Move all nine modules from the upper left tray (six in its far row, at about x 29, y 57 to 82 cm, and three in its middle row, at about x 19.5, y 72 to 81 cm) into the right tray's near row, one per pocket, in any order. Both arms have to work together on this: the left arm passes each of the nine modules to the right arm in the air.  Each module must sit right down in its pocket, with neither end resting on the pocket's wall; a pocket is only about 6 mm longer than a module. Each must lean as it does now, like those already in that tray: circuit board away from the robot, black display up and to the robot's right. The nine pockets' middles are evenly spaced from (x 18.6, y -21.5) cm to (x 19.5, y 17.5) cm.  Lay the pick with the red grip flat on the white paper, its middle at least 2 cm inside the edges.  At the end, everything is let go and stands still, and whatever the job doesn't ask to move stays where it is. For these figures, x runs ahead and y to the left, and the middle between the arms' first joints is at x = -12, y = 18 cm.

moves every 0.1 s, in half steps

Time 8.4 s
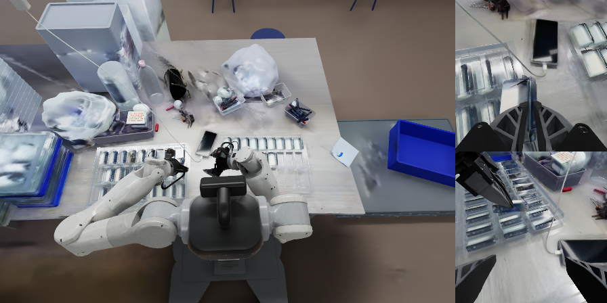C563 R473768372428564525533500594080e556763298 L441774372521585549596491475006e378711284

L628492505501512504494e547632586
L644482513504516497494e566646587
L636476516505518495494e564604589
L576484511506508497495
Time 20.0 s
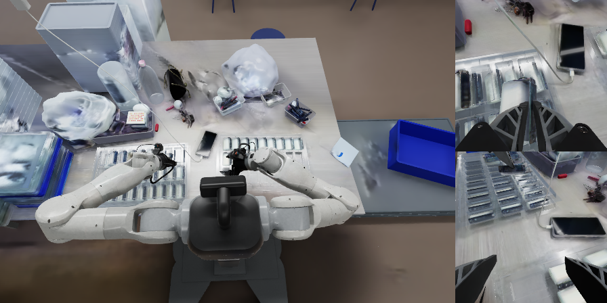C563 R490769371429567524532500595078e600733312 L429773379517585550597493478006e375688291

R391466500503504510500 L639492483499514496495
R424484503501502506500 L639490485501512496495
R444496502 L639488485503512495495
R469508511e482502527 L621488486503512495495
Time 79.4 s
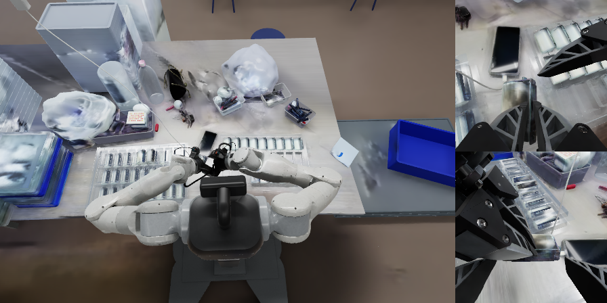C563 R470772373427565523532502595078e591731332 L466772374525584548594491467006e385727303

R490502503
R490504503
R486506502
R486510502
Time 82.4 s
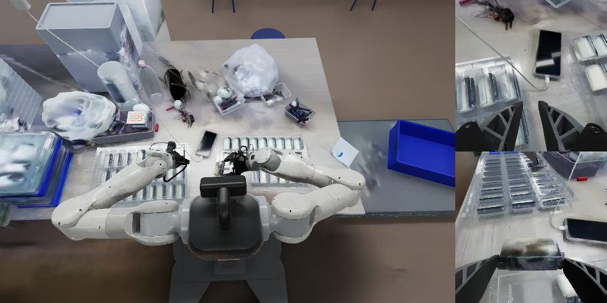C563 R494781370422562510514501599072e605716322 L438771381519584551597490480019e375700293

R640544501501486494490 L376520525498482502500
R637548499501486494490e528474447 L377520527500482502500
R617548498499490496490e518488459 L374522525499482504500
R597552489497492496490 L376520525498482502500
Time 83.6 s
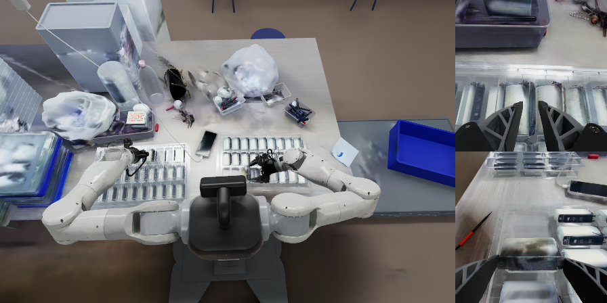C563 R524793369423564501501500600072e611711312 L386783393505585553599491505019e374692290

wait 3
L502504500
R500504500 L502508500
R502512500 L502516500
R500518500 L502524498
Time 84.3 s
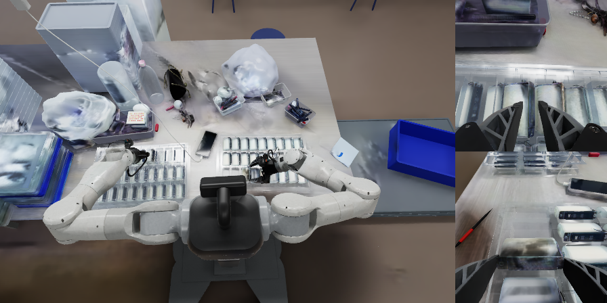C563 R524794369424565501501500600072e611711313 L386785393505585553600491505019e374694290

R498526500 L502528498
R496530501 L500524498
R496528501 L502518500
R494522501 L502516500
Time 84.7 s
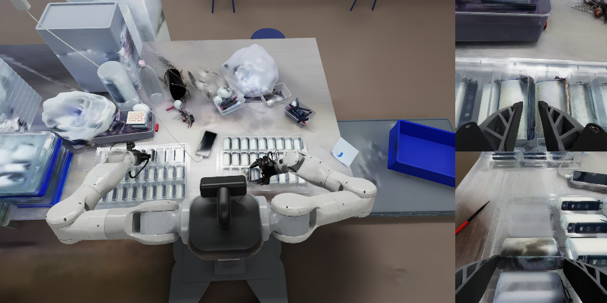C563 R524799369424564501501500600072e610713314 L387789393505585553599491505019e374696291

R494514501 L500510500
R496510501 L499508496
R498506500500500500514 L499508496500498500481
R500504500500500500508 L499508496500500500481
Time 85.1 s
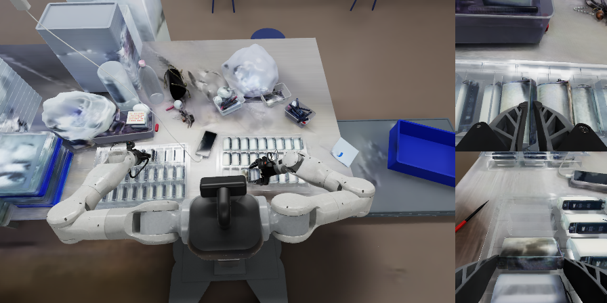C563 R524801369423564501501500600075e609714314 L386789394504584554600492505007e374697291

R500504500500500500506 L505508493498500498493
L505508491498500498494
L505508491498500498494
L503508491498500500494
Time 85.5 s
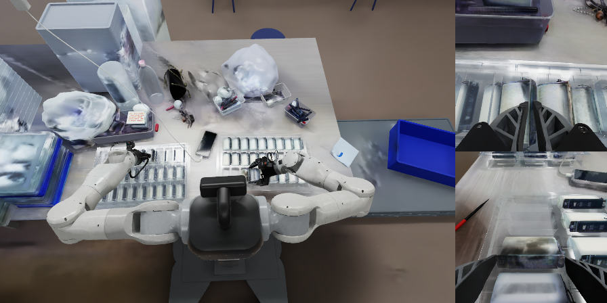C563 R524801369423564501501500600078e609715314 L386789394504584555599491505006e374697291

R500498500 L504506497
R502496500 L502502502
R508488501 L503498504
R514482500 L501496508
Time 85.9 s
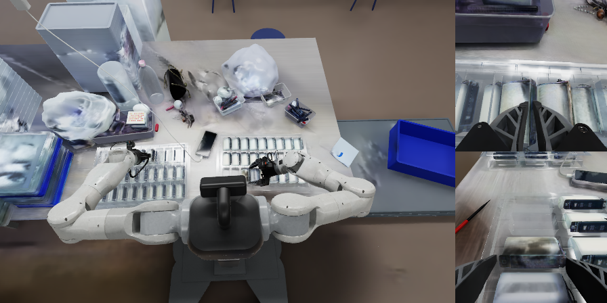C563 R525800369423564501501500600078e610714314 L386789394504585553600492505006e375697291

R515476504 L501492508
R513474504 L503486508
R509470505 L501482506
R505466503 L501478504
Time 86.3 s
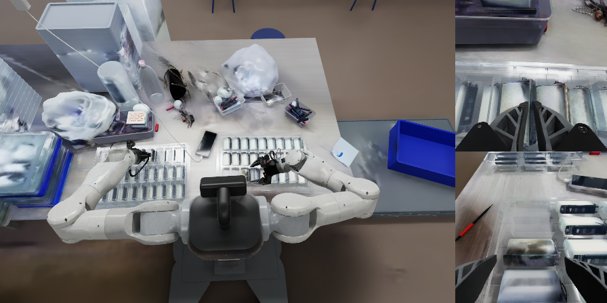C563 R526795369423564501501500600078e611711312 L387788394505585553599491505006e374697292

R500466502 L499480504
R496468503 L497482507
R478470503500506500500 L495474505
R460470506500508500500 L495464505
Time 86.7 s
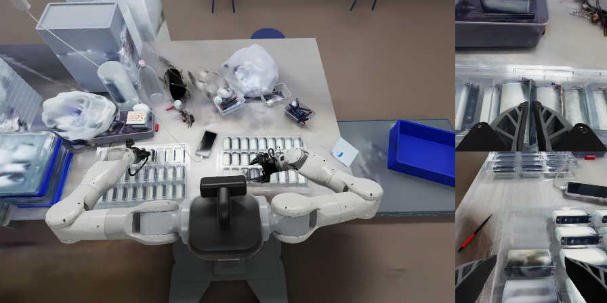C563 R523790369424564503504501600078e612709311 L387784394505585553599491505006e374695291

R442464503502510500500 L501452504
R430458505502512502500 L508446501502502500495
R423454498500510502500 L538456494502508502495
R423454499500510502500e489526510 L563470488502510502495
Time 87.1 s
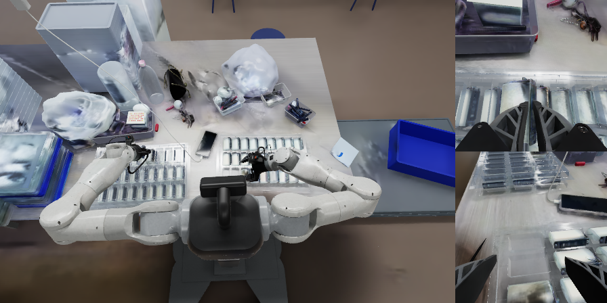C563 R510782371425565511514500599078e611711313 L392777393506585553600491502006e374690289

R419452502503510504500e486532514 L596482479502514500495
R420462492498512502500 L607486474502516500495
R420460492498510502500 L619490470500516500495
R419454498501510504500 L619490472500516500495
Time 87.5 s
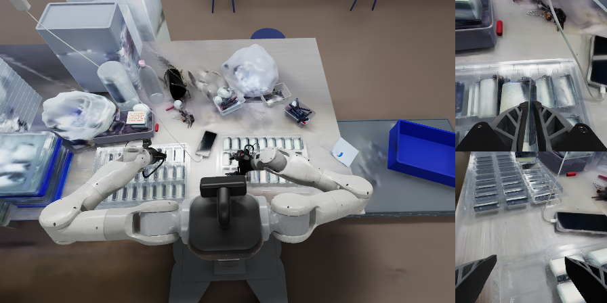C563 R496775371426565518524500597078e607717318 L414775387511585551599492492006e374691290

R419454498503510504500 L625488473502518498495
R417452496503510504500 L621488474502518498495
R427460497501508504500e454554533 L623488473502518498495
R433466496501506504500e454550529 L623486473502518498495
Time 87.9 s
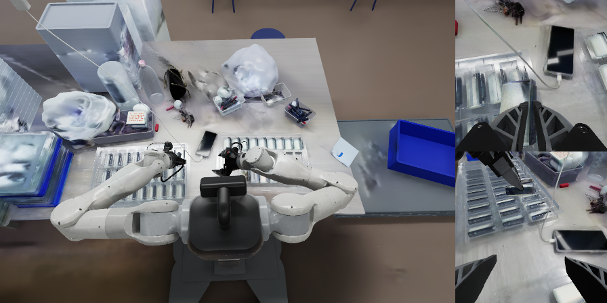C563 R482767372428565525532499595078e600726324 L439774381517585549598492480006e376703294

R449488498 L623486473502518498495e529614528
R459498498 L621488474502516498495e541622532
R475512506 L607492474501512496495
R477512506 L590492478502512498495
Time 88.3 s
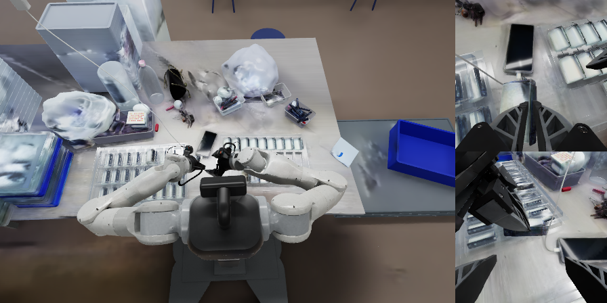C563 R475768372428564525533500594078e594731328 L461773375522585548595492470006e383723300

R484508504 L555492488502508498495
R490502503e496488517 L528494496
R496500503e502486514 L506496501
R503496508 L502496502
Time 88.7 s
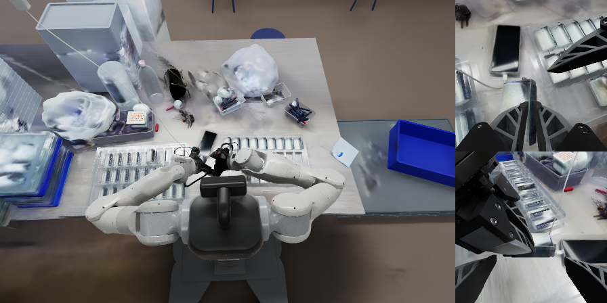C563 R473769372427564525532500595078e593730330 L466772374525585547594491467006e386728303

R503498506 Le497492505
hold
L498498502
hold
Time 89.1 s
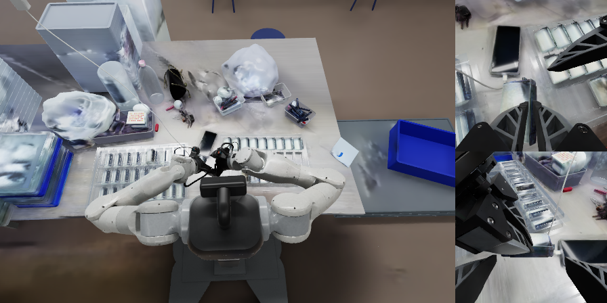C563 R473769372427564525533500595078e593730330 L466772374525584547594491467006e385727304

hold
hold
R498502500
R494504499498500500500
R486508498496498501500
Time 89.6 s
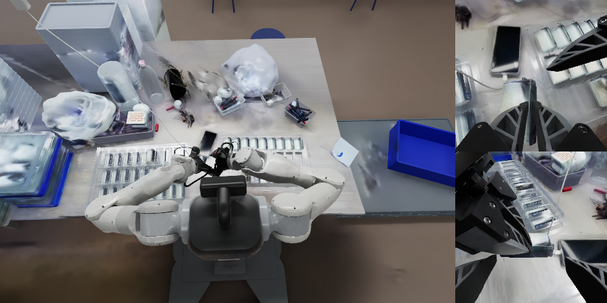C563 R473769373427564525533501594078e593730330 L466772374525584548594491467006e385727304

R480512499494498501500
R484510500 Le493486507
R488506498e494490517 Le493484507
R490506498e496486517
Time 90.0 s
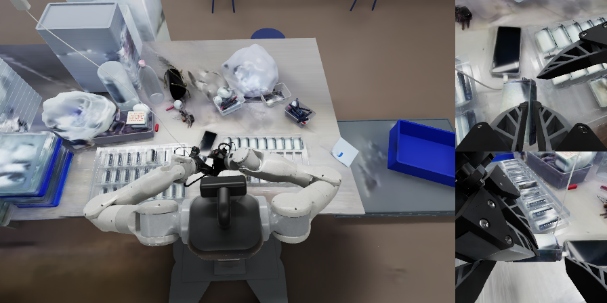C563 R470772372427564522532503595078e590731332 L466772374524584548594491467006e385726305

R493502505
R489504506
R486508502
R486508502
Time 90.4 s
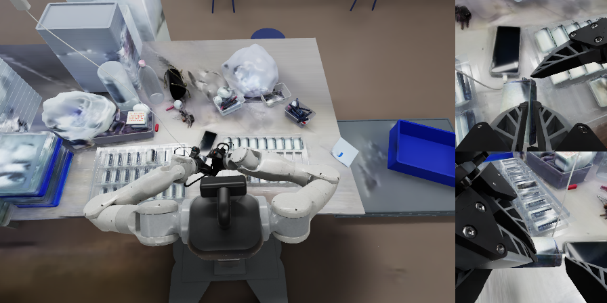C563 R468773373427565523532503595078e589730334 L467772374525584548594491467006e384725305

R488506502
R492504501 Le495486505
R496502501e500490510 Le495486507
R498500498500498500460e501488510
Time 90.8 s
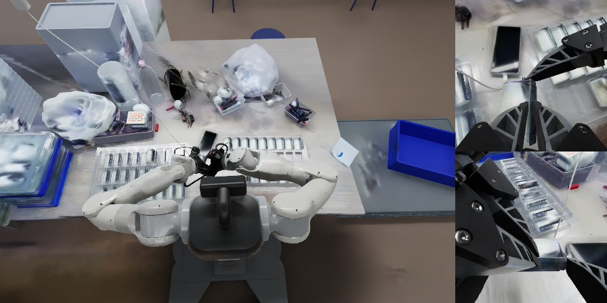C563 R467774373427564522532503595075e588730335 L466772374525584548594491467006e384724305

R501498504500500500460
R498498500500500500460
R498498500500500500460
R498498500500500500460
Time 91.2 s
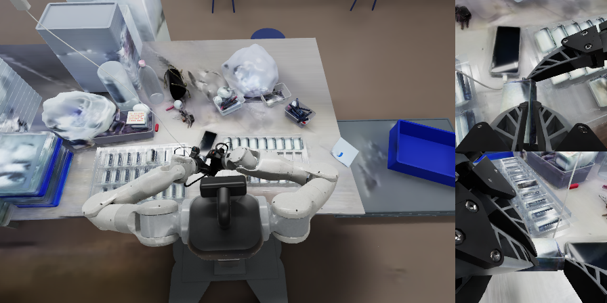C563 R467774374427565522532503595072e588730336 L467772374525584548594491467006e384724305

L498500500500502500514
L498500500500502500506
hold
hold
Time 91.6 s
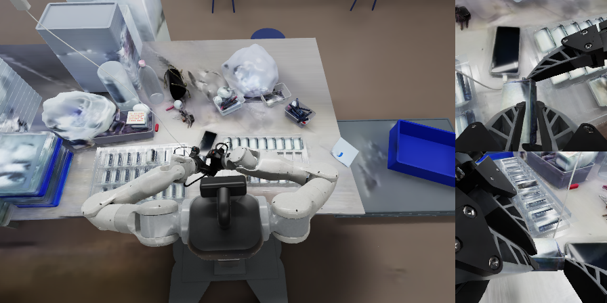C563 R467774374427565522532503595072e588730336 L466772374525584548594491467012e384723305

hold
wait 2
L498494500
L496488503
R506502499500498500490 L489480506500498500500
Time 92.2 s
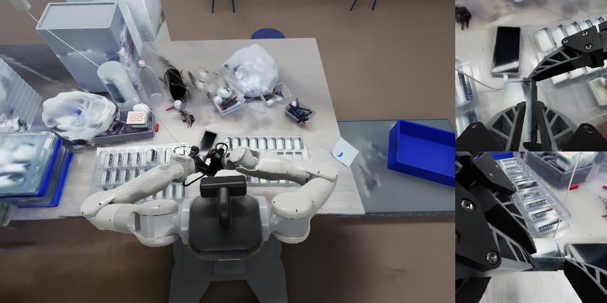C563 R467773374427564522531503595072e589729335 L466770374525585547594491467012e383722305

R514506498 L479472509
R546518497502492500490 L454484517502494502507
R574528493502486500490 L433500522502488500507
R613542499501484496490 L405516527500482500500
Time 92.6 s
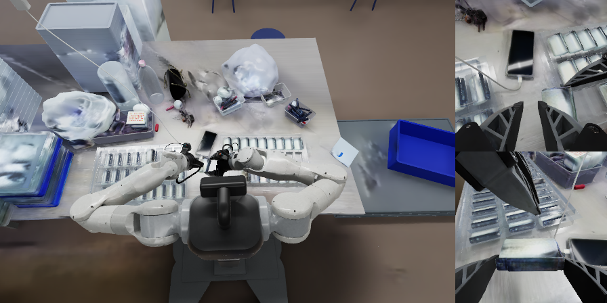C563 R475776371423562515522503598072e596724331 L455769378523584549596490472018e379713301

R632548500501482496490 L387520531500480502500
R642558503503482493490 L378522533501480504500
R641564499503482493490 L379522532500480502500
R621560498501486494490e531480453 L378524533498480502500
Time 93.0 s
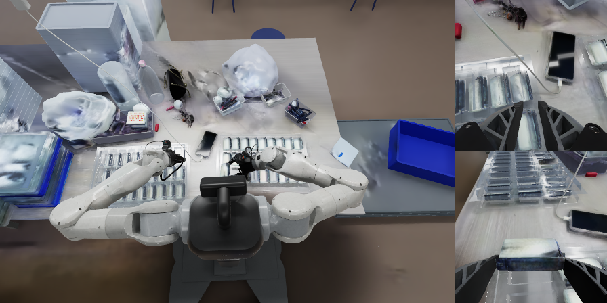C563 R500786370422563505506500600072e606715322 L432773384516584551598491485018e375699293

R603556499499488494490e519494463 L378524533498480502500
R564542492498494498490 L379528532500478502500
R538528494498498498490 L381534530500480500500
R516512496 L401536525500484500500
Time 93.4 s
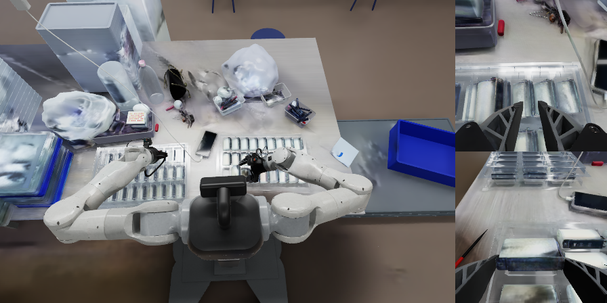C563 R511792370423563501501500600072e608715318 L408779391508584553600491499018e374694291

R508508497 L412534521500484502500
R503506495 L451524513500490500500
R503504495 L479514505
R503504495 L496506503
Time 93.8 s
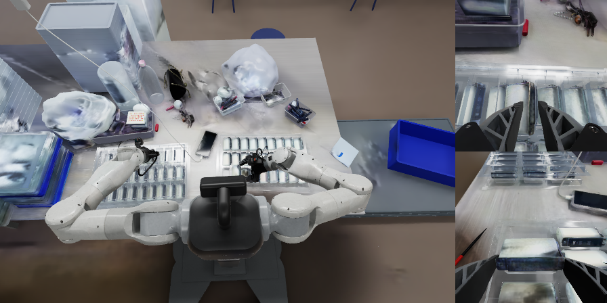C563 R511792370423564501501500600072e608715318 L398783393504584554600492505018e374696291

R503504495
R503504495 L504502501
L504500501
L504500501
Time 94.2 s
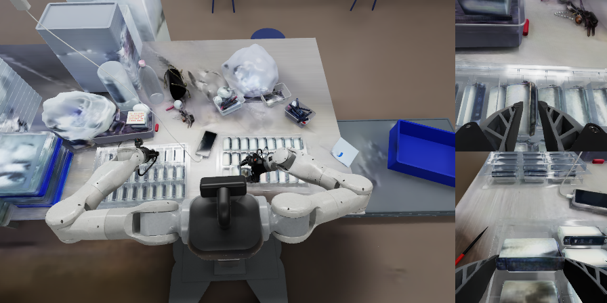C563 R512792370423564500501500600072e608715318 L398783394505584554600491505018e374696291

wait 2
R500502500 L502502500
R500504500 L502506500
R502512502 L502518500
R500518502 L502528500
R498526500 L502528498
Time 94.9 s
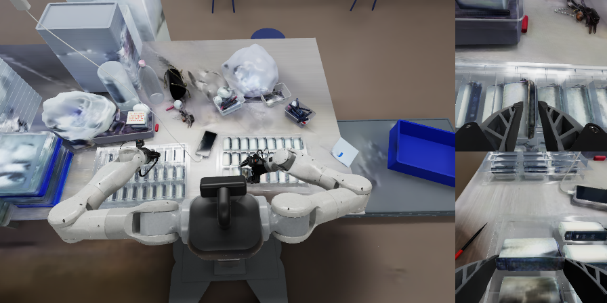C563 R512795370423564500501500600072e608716318 L399786394505584554600492505018e375698292

R498530500 L502524498
R496528501 L502518498
R494524501 L502516498
R494514501 L500510500
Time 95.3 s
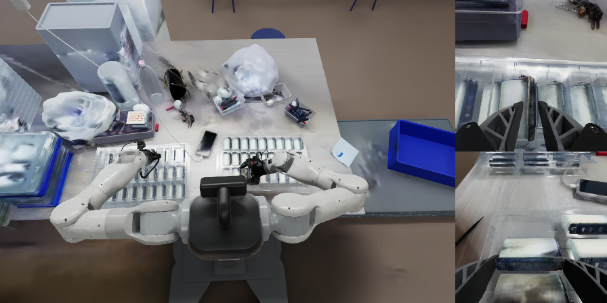C563 R512800369423564500500500600072e606718319 L399789394505584554600492505018e375700292

R498510500 L502508498
R500506502500502498514 L502508498498500498482
R500504502500502498508 L501508496498500498482
R500504500500500500506 L505506493498500498493
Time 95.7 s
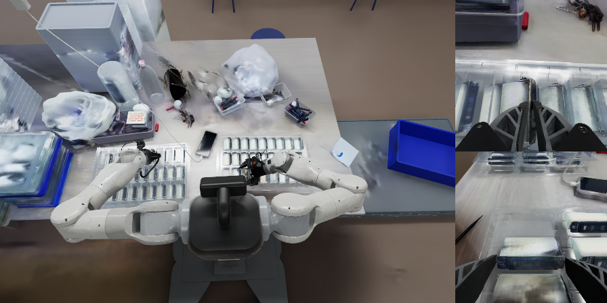C563 R512801369423564500501500600078e606718319 L398789394505584554600491505006e375700293

L505506491498500500494
L505506493498500500494
L505506493498500498495
R500498502 L504502497
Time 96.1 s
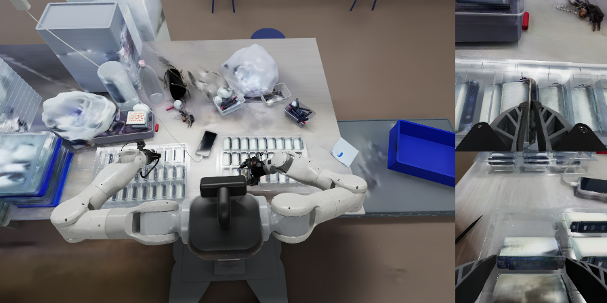C563 R512801369423564500501500600078e606718319 L398789394504584554600492505006e375700293

R502496502 L502500502
R508488501 L503496506
R514480502 L503492510
R515476504 L503488508
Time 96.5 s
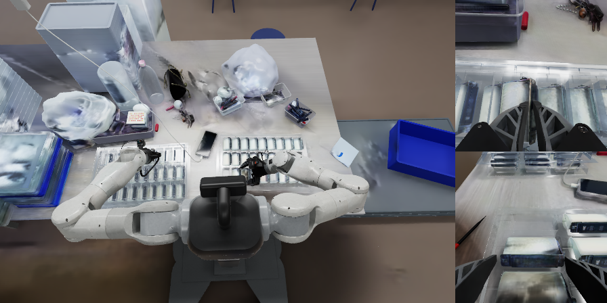C563 R513799369423564500500501600078e607717318 L399789395505584553599491505006e375701293

R513476504 L501486504
R509470505 L498484502
R507466505 L498482502
R501466506 L498484502
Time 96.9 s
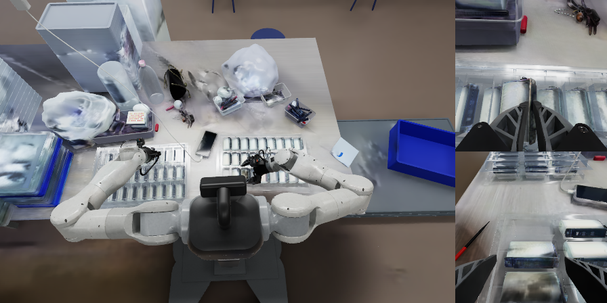C563 R514794369423564500500501600078e609714317 L399786395505584553599491505006e375700293

R497468505502504500500 L498488500
R481466505502508500500 L498478500
R466466505502510500500 L498468502
R448458504500512502500 L502456502
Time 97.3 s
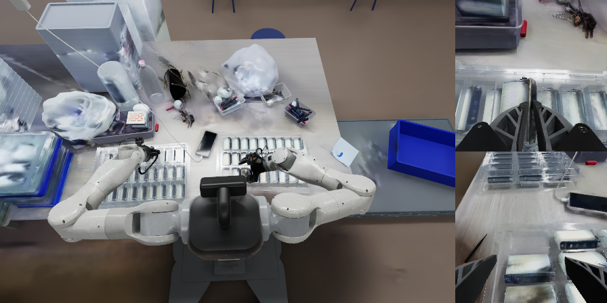C563 R509787370424565505507500600078e609713316 L399782395505585553599491505006e375698292

R438452503500514502500 L510450499500502502495
R431448500502512502500e489524508 L539460490500508502495
R429448501502512502500e485530510 L564472482502512500495
R428454493498514502500 L595484470500516500495
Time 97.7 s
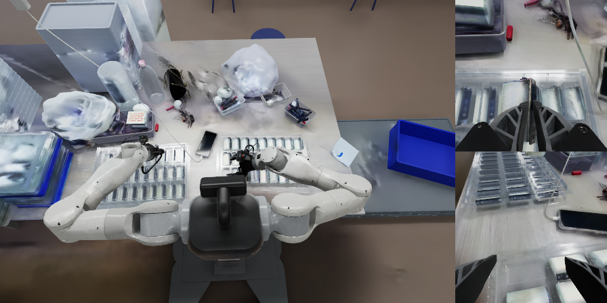C563 R497778371426565514519500598078e607717318 L409775392507585553600492499006e374695291

R428452493498514502500 L608490465500518500495
R427448499501514504500 L626492463500520498495
R427448497501512504500 L624492461500520498495
R435458496501510504500 L628490461502522498495
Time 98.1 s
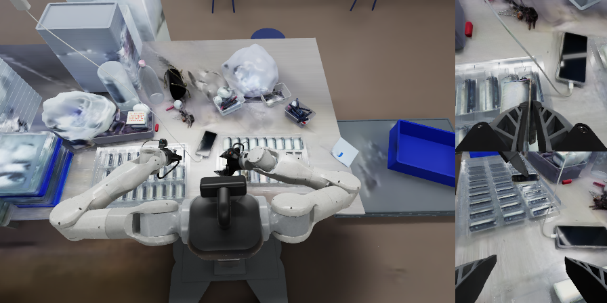C563 R484769371428565523530500595078e601723324 L432773385514585551599492486006e375702294

R441464497501508504500 L624490461502520498495
R455484499 L624492463500520498495e526600526
R462498502 L624492463500520498495e539610532
R475512506 L608492467499518496495
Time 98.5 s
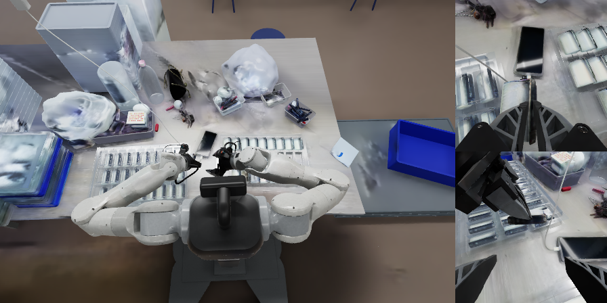C563 R476767372427564525533500595078e595729328 L456772377521585549596492473006e380719300

R477514506 L591492470499516496495
R485508506 L554494484502508498495
R490504503 L531496489
R496500503 L510498499
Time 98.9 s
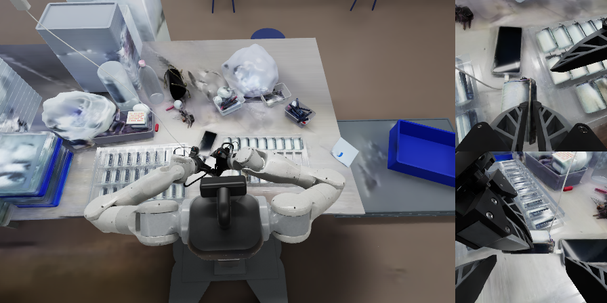C563 R473769372427564524532501595078e593730329 L466771374524584548594491468006e385727304

Re501490508 L506498499
Re503488508
R503498506
R503498506
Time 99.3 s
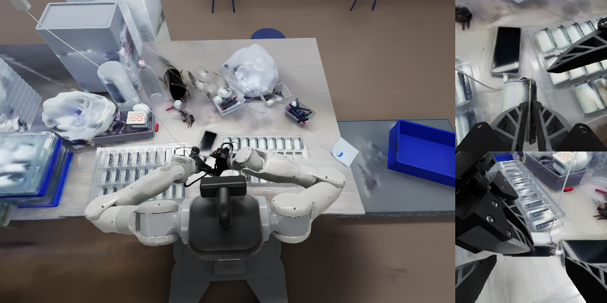C563 R473769372427564525532500595078e593729330 L466771374524584548594491468006e385727304

hold
hold
hold
hold
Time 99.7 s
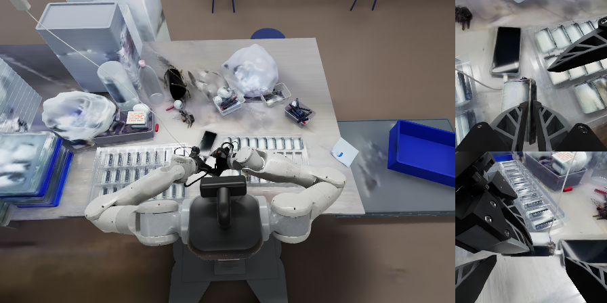C563 R473769372427564525532500595078e593729330 L466771374524584548594491468006e385727304

hold
R498502500
R494502501
R486506500
R480508499498498502500
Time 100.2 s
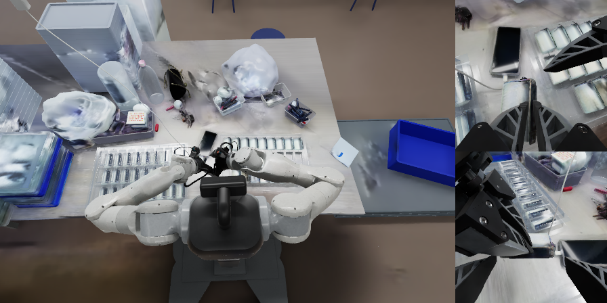C563 R472770373427564525533501594078e592730331 L467771374524584548594491468006e385727304

R482508499e489496518 Le493486507
R486506500498496500500e493490517 Le493484507
R491502505 L496500501
R490502503
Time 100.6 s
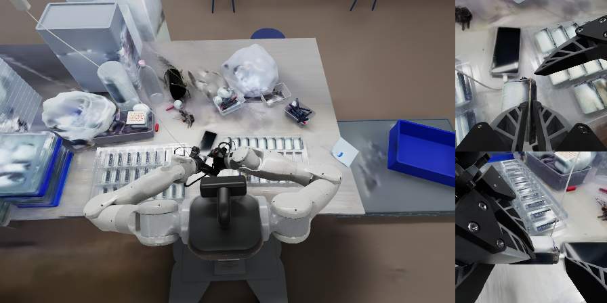C563 R470771373427564523531502595078e591729334 L467771374525584548594491468006e385725305

R488506500
R486508502
R486506502
R488506500
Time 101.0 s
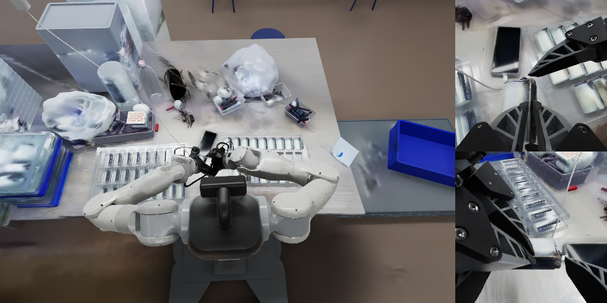C563 R468773374427564523531502595078e589730335 L466771374524584548594491468006e384725305

R492504499
R496502499e500490510 Le495488507
R496500499500500500460e501488510 Le495488507
R501498504502500500460
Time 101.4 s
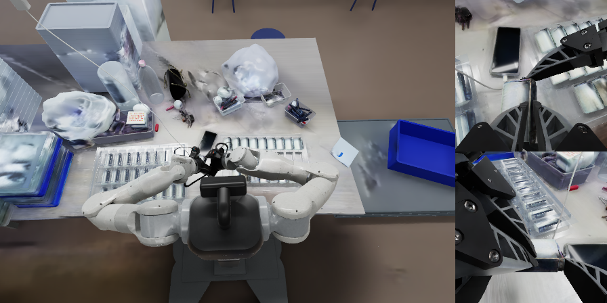C563 R467773374427564523531502595072e588729336 L467771374525584548594491468006e384724305

R498496500500500500460
R500498500500500500460
R498498500500500502460
L500502500498502500514
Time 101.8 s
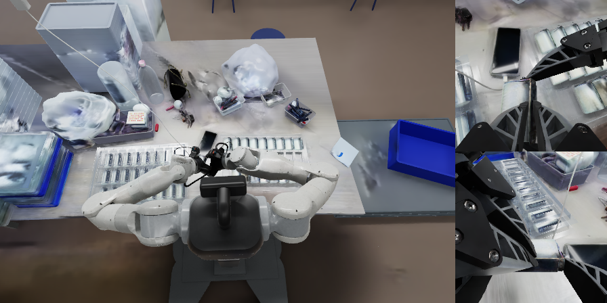C563 R467773374427564523531502595072e589729336 L467771374525584548594491467007e384724306

L500502500498502500506
hold
hold
hold
